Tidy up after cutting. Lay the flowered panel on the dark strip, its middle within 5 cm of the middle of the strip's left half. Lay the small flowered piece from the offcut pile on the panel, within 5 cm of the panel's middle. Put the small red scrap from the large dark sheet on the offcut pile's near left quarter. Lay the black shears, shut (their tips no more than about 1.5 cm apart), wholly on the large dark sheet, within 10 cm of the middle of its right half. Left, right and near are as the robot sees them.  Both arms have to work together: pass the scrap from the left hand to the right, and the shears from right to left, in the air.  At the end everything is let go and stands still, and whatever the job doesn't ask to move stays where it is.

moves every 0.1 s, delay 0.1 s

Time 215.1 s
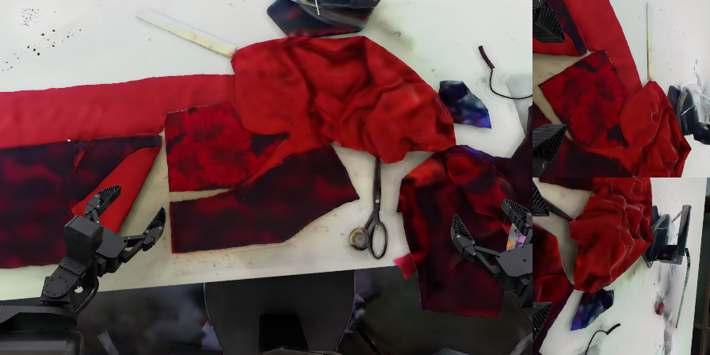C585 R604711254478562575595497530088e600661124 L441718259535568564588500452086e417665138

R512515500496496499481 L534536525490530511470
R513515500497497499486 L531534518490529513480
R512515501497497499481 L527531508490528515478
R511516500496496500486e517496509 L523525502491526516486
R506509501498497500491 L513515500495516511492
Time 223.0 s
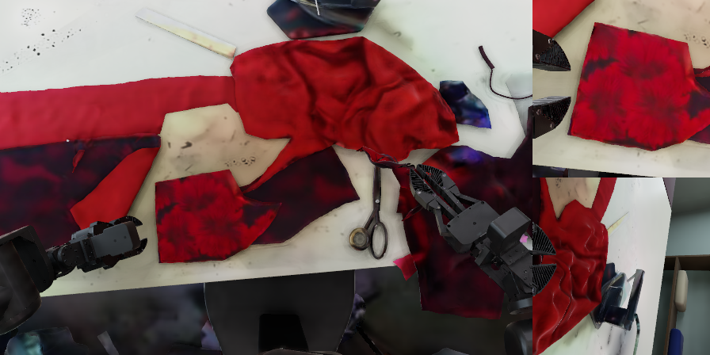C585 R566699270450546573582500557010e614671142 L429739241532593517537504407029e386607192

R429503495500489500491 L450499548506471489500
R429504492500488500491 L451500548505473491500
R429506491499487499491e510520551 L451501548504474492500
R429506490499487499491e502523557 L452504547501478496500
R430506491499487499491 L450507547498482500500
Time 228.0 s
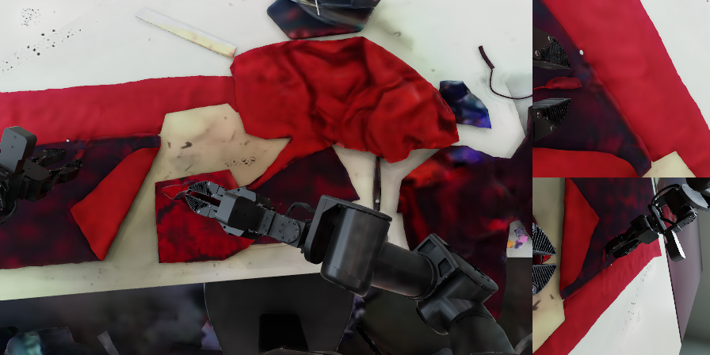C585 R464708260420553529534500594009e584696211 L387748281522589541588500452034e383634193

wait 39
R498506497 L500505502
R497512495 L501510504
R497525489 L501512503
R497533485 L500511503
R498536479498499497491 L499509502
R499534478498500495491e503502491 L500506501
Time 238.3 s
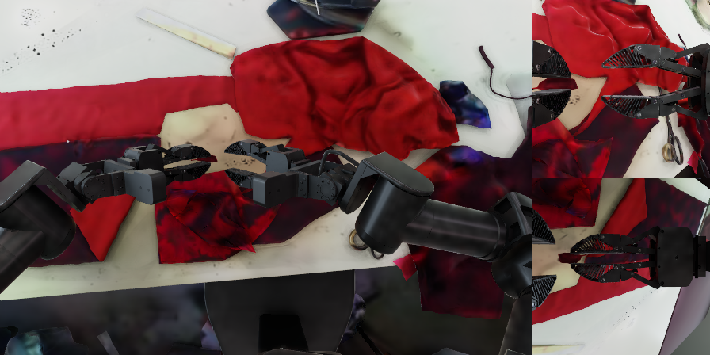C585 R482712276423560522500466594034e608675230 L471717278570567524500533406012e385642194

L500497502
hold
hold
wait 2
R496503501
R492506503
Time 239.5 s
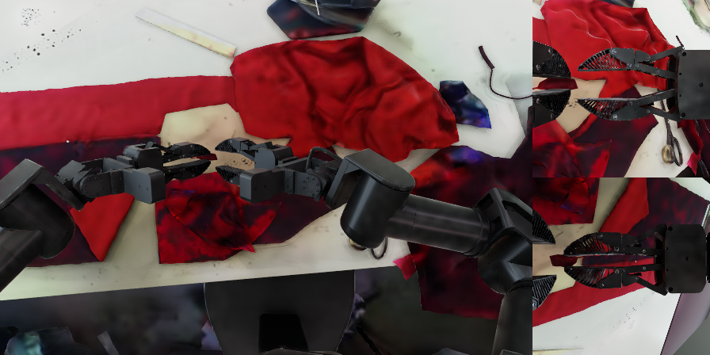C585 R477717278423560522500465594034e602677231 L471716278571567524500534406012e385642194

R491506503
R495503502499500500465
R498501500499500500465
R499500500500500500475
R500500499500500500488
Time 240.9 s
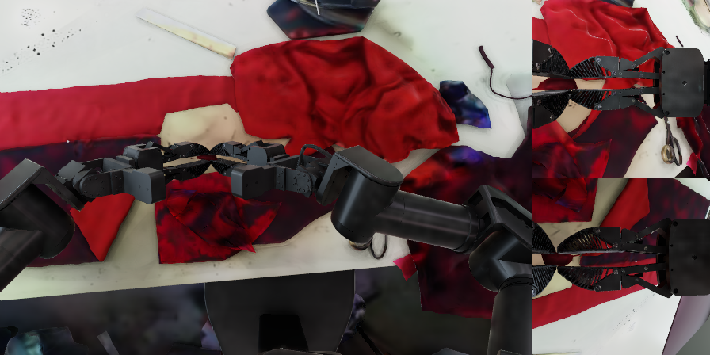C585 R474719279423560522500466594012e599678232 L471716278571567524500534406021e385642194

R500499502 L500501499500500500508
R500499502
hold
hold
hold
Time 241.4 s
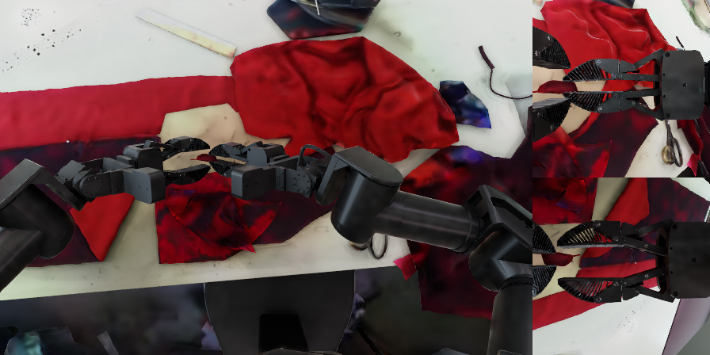C585 R474719279423560521499466594012e599678232 L471716278571567524500534406034e385641194

L496496498
L491491496
R507499500 L488484495501500502500
R514498500 L488480493501500505500
R532497500 L500482494501501509500
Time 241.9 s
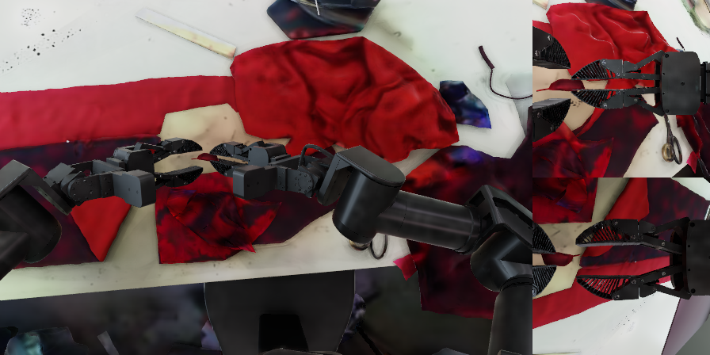C585 R475719279423560522500466594012e602677231 L467712277569568525500534406034e383634194

R545496499 L511488496502501511500
R559499496498501499490 L518489497503501509505
R564500491497502499490 L518491499502501508505
R566504484496502499490e549480459 L517493499502501507505
R565506480495502499490e545477456 L518492501502501506500
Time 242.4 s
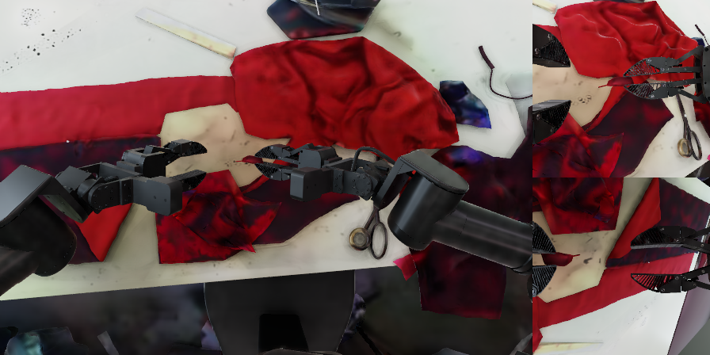C585 R500717277424561521501468595012e621669221 L471708275556579526493536407038e384632195

R565509478493502498490 L516493500502501506500
R565509478494502498490 L518491501503501506500
R565509478494502498490 L517493500502501506500
R566510477494502498490 L518493500502501505500
R567510478494502497490 L514495500501501505500
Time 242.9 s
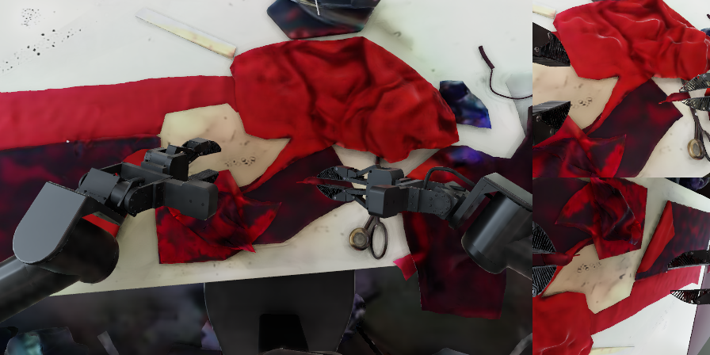C585 R532720266425564517503478597012e640651202 L477706275545585528488537408040e387649199

R568511478493502497490 L513496499501501504500
R567511478493502497490 L508497499
R567512477493503497490 L505498498
R567511476493502497490
R568511476493502497490
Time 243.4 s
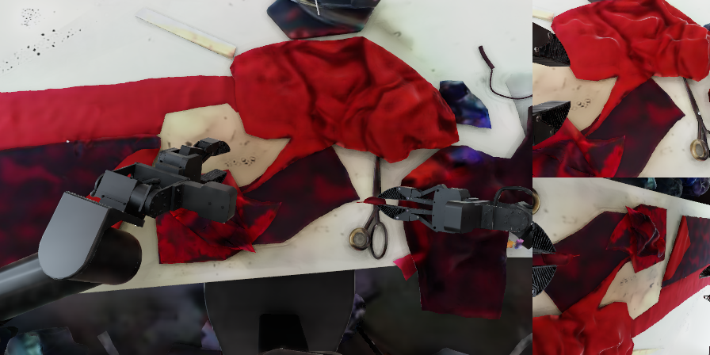C585 R564723255427567513506488599012e647627191 L480705275541586529485538409040e391655204

R568511477493503497490e498471500
R567511476493503498490e498478503
R564513474494501497490
R560515474495501497490
R552517474496501498490
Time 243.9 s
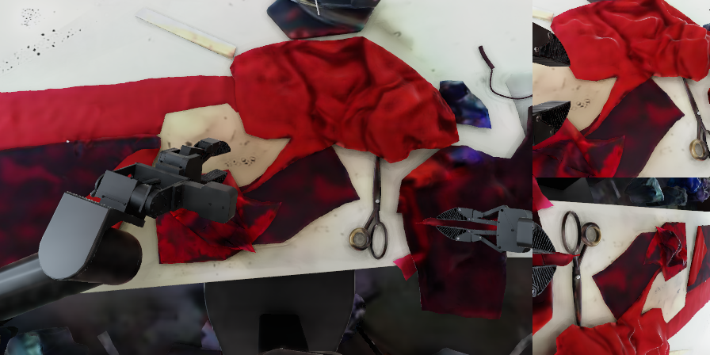C585 R595727244429570508509497600012e646617190 L481705275542586529485538409040e391655204

R546520474497501499490
R533523476
R526525480
R513519488
R505514493
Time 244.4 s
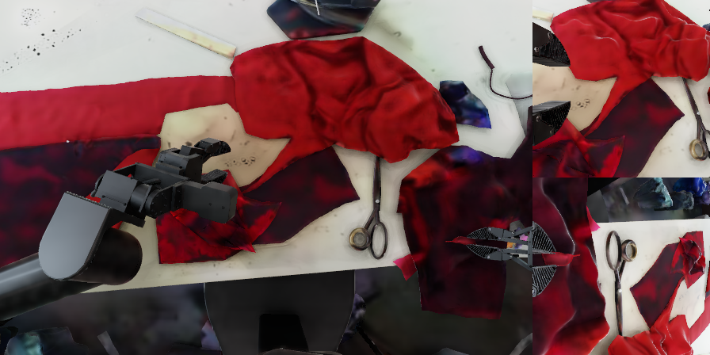C585 R612736235429571507510499600012e647624189 L481705275542586529485538409040e391655204

R500507497500500500514
R500503497500500500514
R501501497499500500512
R501501497499499500505
R501501497
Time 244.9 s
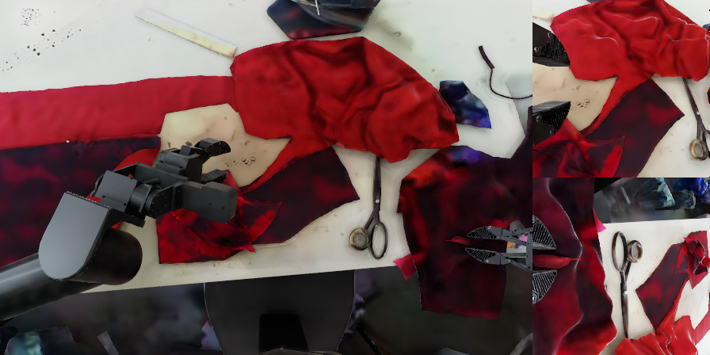C585 R613738234430571508510500599024e647626189 L481705275542586529485538409040e391655204

hold
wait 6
R501493500
R503487500
R494479498499509498506
R483475495497518497506
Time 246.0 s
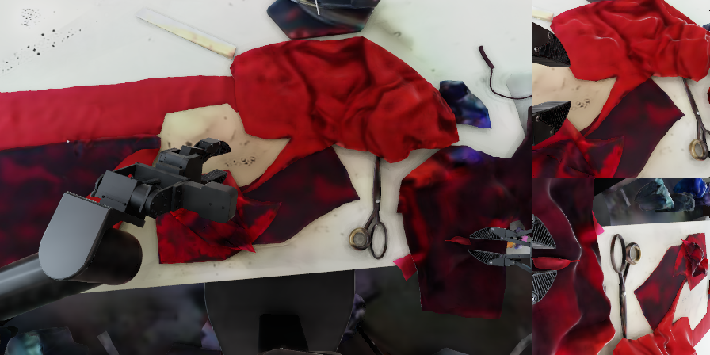C585 R613735234430571509512499599025e646623189 L481705275542586529485538409040e391655204

R468483488494524496512
R458494487494528496509
R450497484493529497514
R450498485493530497510
R450498486494529496514
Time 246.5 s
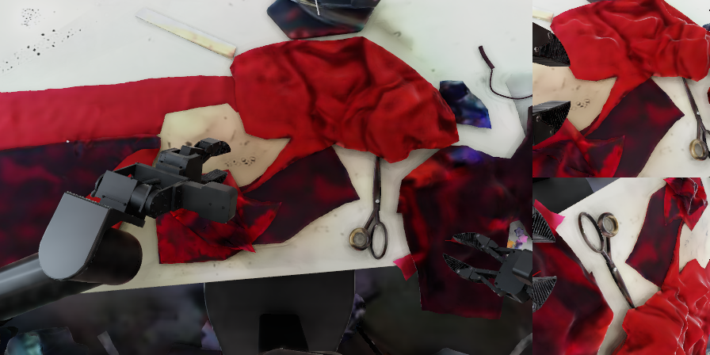C585 R597731232447578534557503582040e643602190 L481705275542586529485538409040e391655204

R449498486494529496510e501504505
R448497487494529497514e507521504
R447497487494529498510
R447499490493529498514
R446500493493529498510
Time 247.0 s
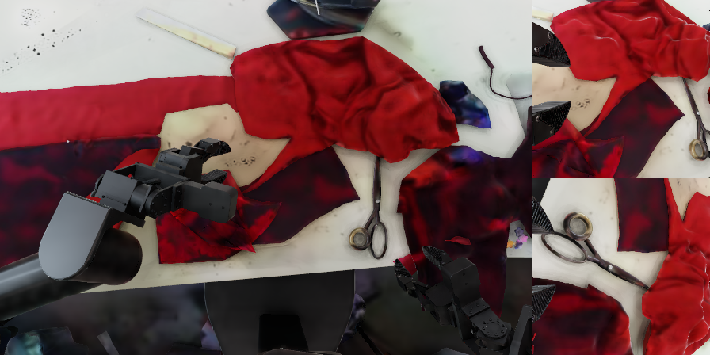C585 R576732226480586547592501538059e644613190 L481705275542586529485538409040e391655204

R450510510489524498512
R456522523484521499508
R473530538489513499506
R483536533491507501500
R498530519495504499500
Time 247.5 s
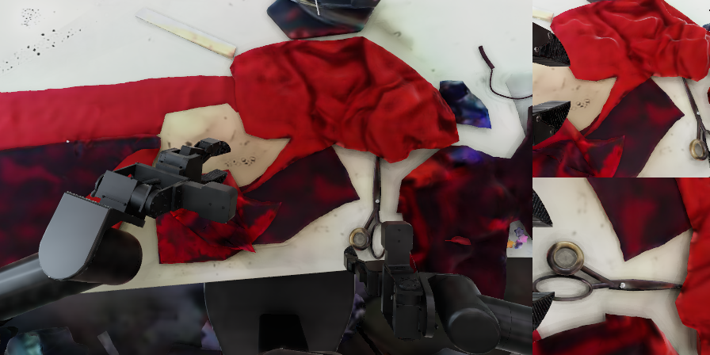C585 R558743231499596528600500503072e639659191 L481705275542586529485538409040e391655204

R500519510e492513498
R500509501e497506495
R500503499
hold
hold
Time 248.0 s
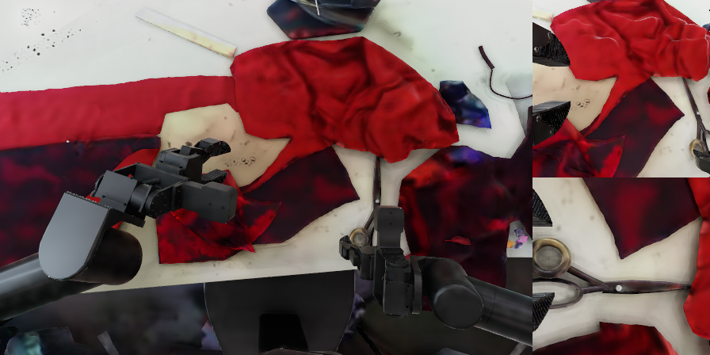C585 R557750234500597525600500500073e635666192 L481705275542586529485538409040e391655204

hold
R500505501
R499510502
R500513501
R500514499
R500512498
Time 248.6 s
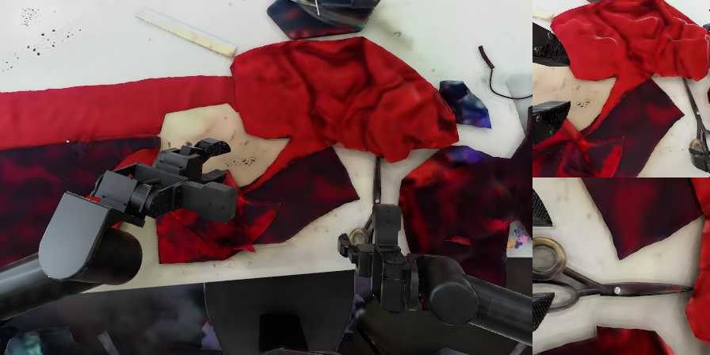C585 R557754235500597526600500500073e634667192 L481705275542586529485538409040e391655204

R500510498
R500505499500499500460
R500502499500499500460
R500500499500500500460
R500500499500500500460
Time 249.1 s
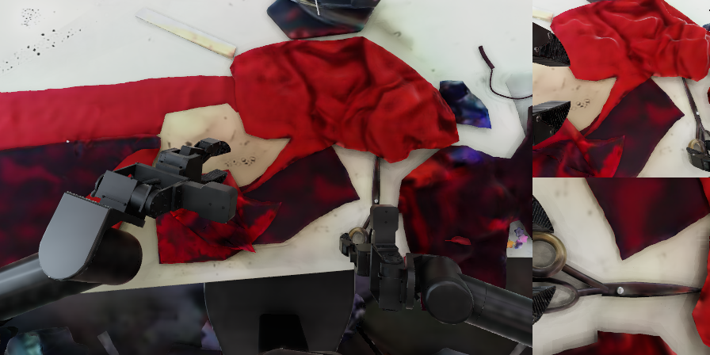C585 R557757235500597526600500501059e634668191 L481705275542586529485538409040e391655204

R500500499500500500460
R500500499500500500460
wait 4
R500497496499500500490
R500494494497500500490
R500492487
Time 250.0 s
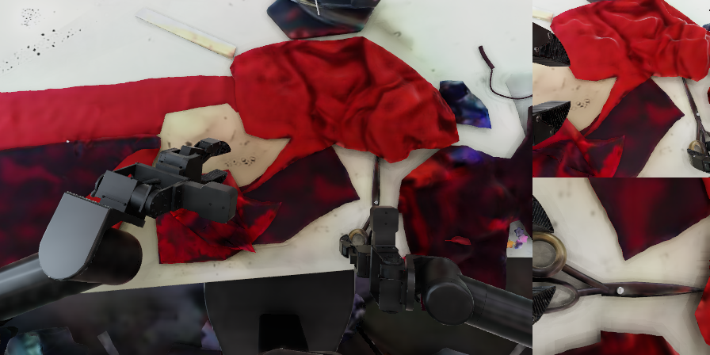C585 R557756234500597524600500500059e634668191 L481705275542586529485538409040e391655204

R500491484499500500490
R494476487503496500490
R488460496508492501490
R480454508512486502490
R477456512514481500490
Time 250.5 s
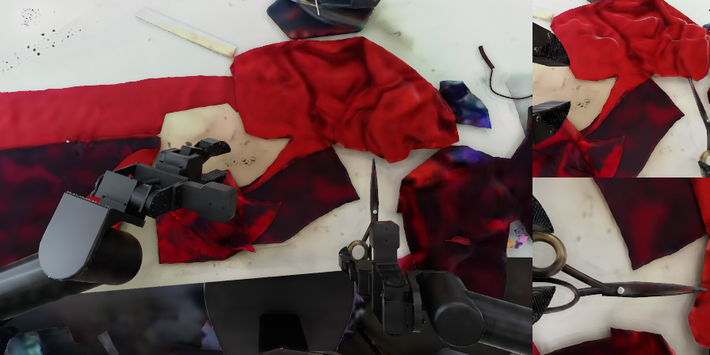C585 R554745228497596529600500509059e636665191 L481705275542586529485538409040e391655204

R476468522514476499490
R474481527513472499490
R476490532512471498490
R477494534512471497490e488511522
R478495535512472497490e487511522
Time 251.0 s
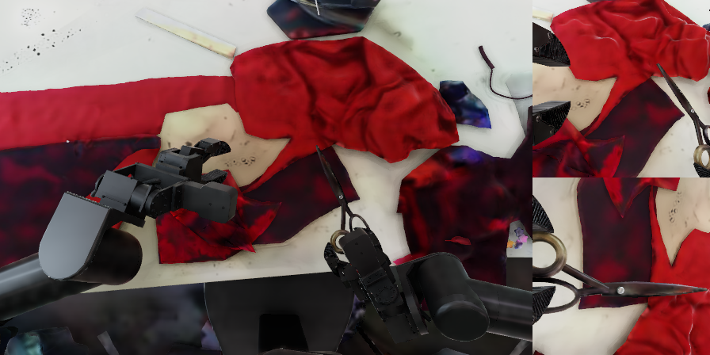C585 R542735237482589542584492554059e634666199 L481705275542586529485538409040e391655204

R478495535512473497490
R478495535512472497490
R477495534512472497490
R477494533512472497490
R477494531511471497490
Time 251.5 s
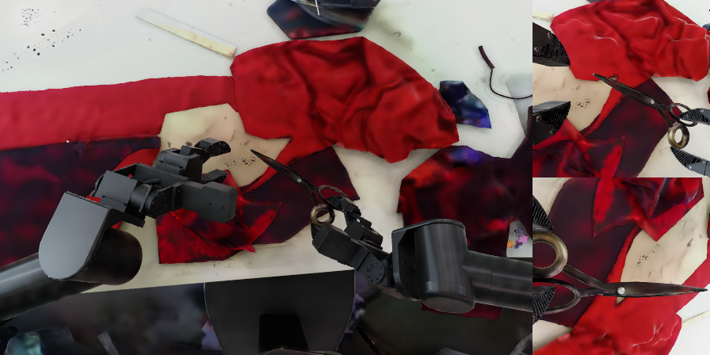C585 R531735252463582544545475586059e629667211 L481705275542586529485538409040e391655204

R474493531511471497490
R472493532512472497490
R466489531510477497490
R461485529507483498490
R457479527505491500490e469506531
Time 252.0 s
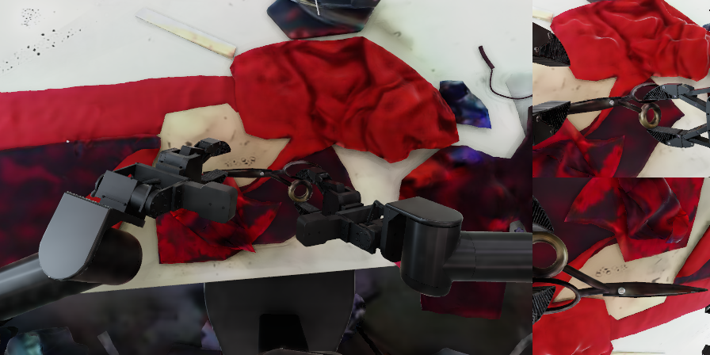C585 R517733265449579535501460592059e625660226 L481705275542586529485538409040e391655204

R460477524503498501490e465513525
R469481517
R478486512
R490492508
R494493506
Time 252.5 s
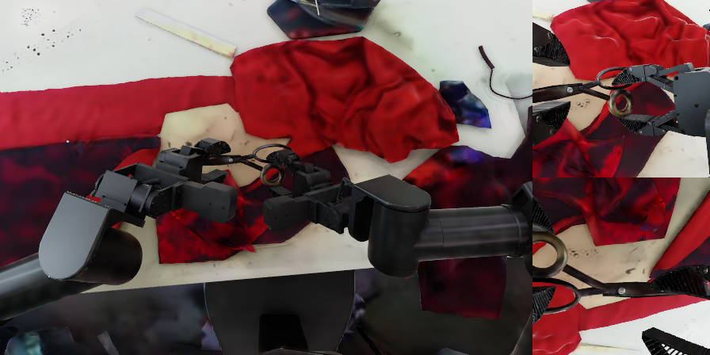C585 R503727272448578534497458591059e613663236 L481705275542586529485538409040e391655204

R497494505
R497494505
R498496503
R499498502
R499498501
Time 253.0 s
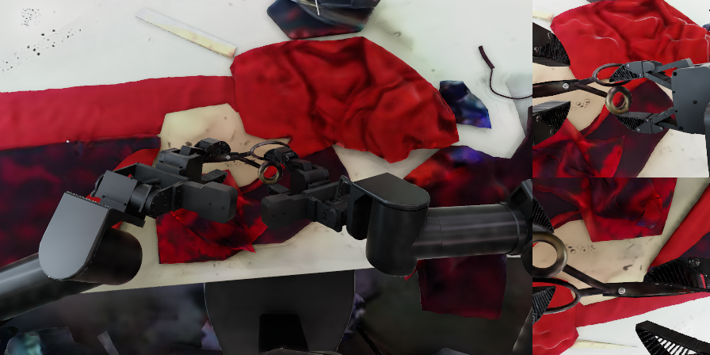C585 R502726273447578535497458590059e612663237 L481705275542586529485538409040e391655204

hold
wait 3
L502505502
L504510504500500501500
L508519506499500502500
L510524507
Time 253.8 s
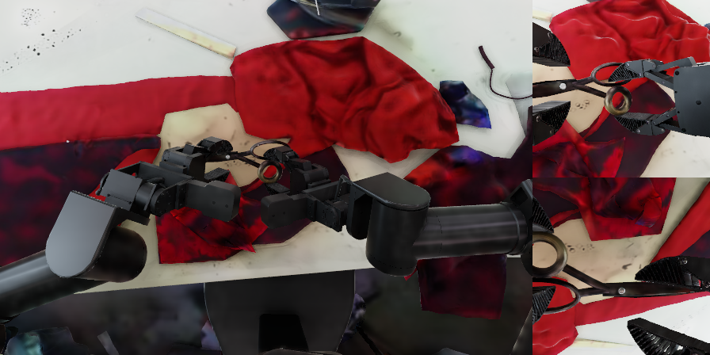C585 R502725274447577535497457590059e612663237 L482707276541586529485538409040e392657206

L510524505
L508522506499500501500
L507519505
L507517504
L505513504
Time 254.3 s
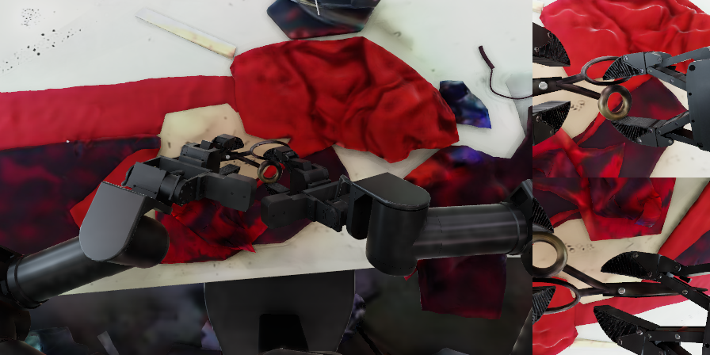C585 R502725274447577535497457590059e612663237 L486717279540587528484537408040e397664209

L504510504
L502506502500500500460
L500503501500500500460
L499501501500500500469
L499501501500500501476
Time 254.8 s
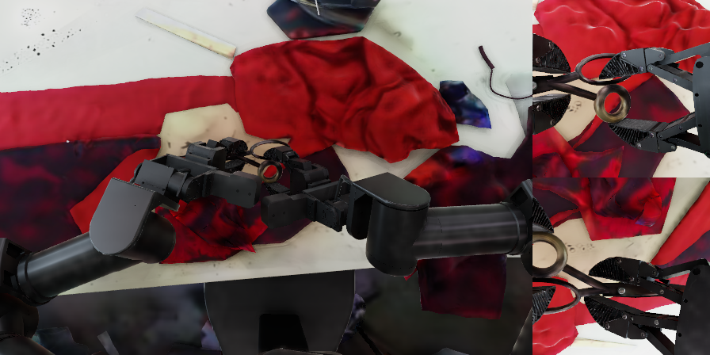C585 R502725274447577535497457590059e612663237 L488721280540587528484537408024e399666210

L499501500500500501476
L499501500500500500476
hold
hold
hold
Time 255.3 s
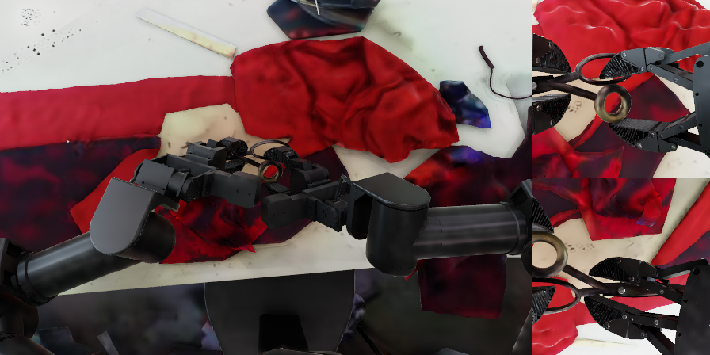C585 R502725274447577535497457590059e612663237 L488721280540587528484537408024e399666210

hold
R500500499500500500515
R500500500500500500516
R500501500500500500514
R503504500500500499507 L502498501
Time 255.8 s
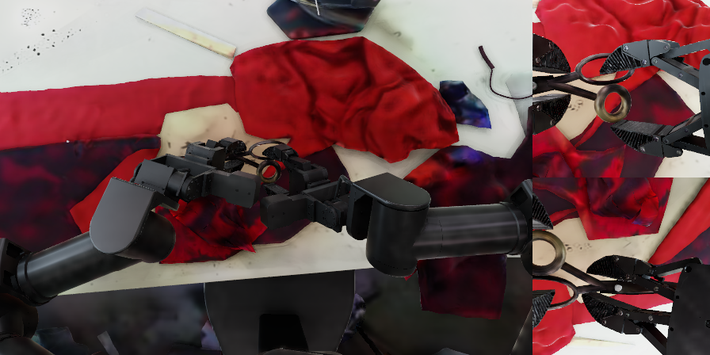C585 R501724274446577535497457590069e612663237 L487721280539588528484536408024e399666210

R503503500 L502498501
R502502500 L501498501
R502502501 L501498501
R502502500
R505496497
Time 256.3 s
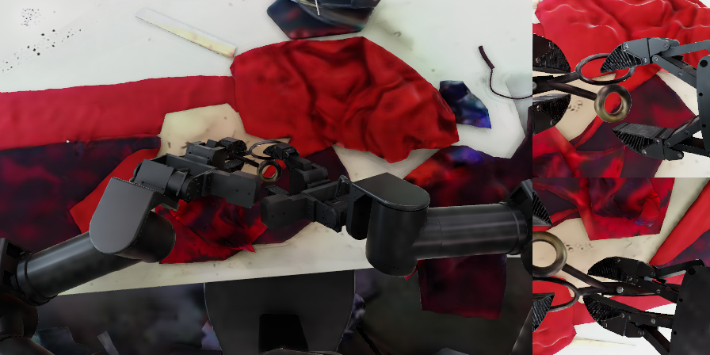C585 R502725274447577535497457590073e613663237 L488721280539588528484536408024e399666210

R508489495
R513482493
R518478492
R523480493 L494500499
R527483494 L487500499
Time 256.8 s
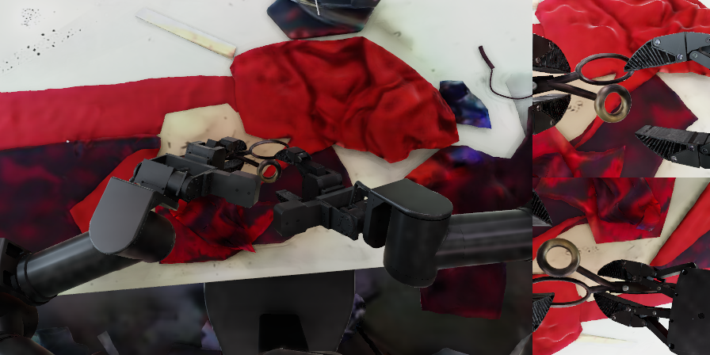C585 R508719270447577535497457590073e618659234 L487721280540587528483537408024e398665209

R530487495 L467501500
R530489496 L454501500
R524492498 L438504498498493501490
R518494498 L433506494496490499490
R508497498 L431509489493486498490
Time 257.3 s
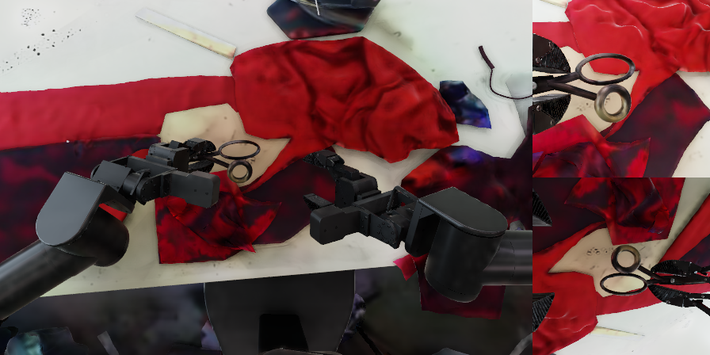C585 R522713268447577535497457590073e631651225 L469721279541587528488536407024e389650200

R502499499 L430511487492482498490
L432512484491482498490
L431513483490482499490
L430514483490481498490
L430513482490481498490
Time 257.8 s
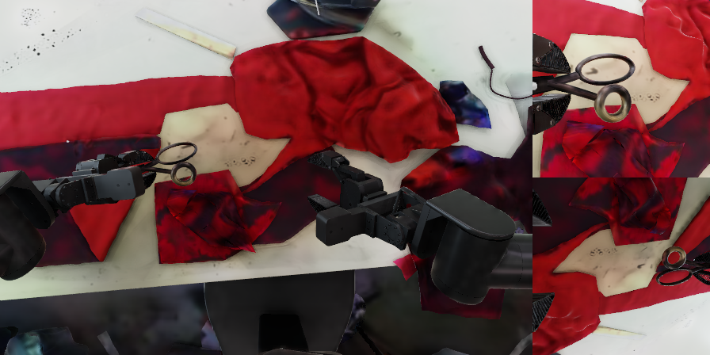C585 R523713268447577535497457590073e633649223 L437725273538588528519522404024e384617194

L430512483491480498490
L430511484491480497490
L431511483491481497490
L430510484491481498490
L434514485492483498490
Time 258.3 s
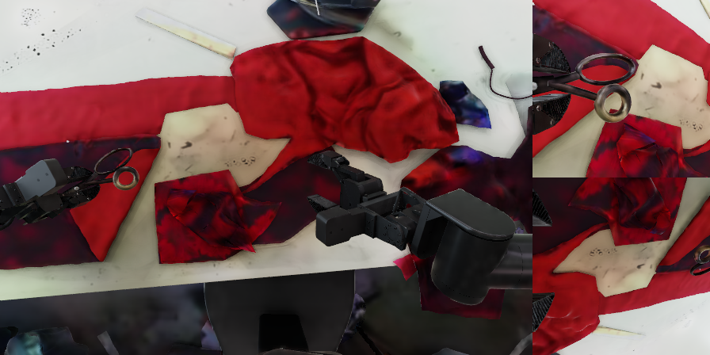C585 R523713268447577535497457590073e633649223 L405730265536590525551504414024e385609192

L438519486493484498490
L452529489495489498490
L461536493497494500490
L475537496
L481534498
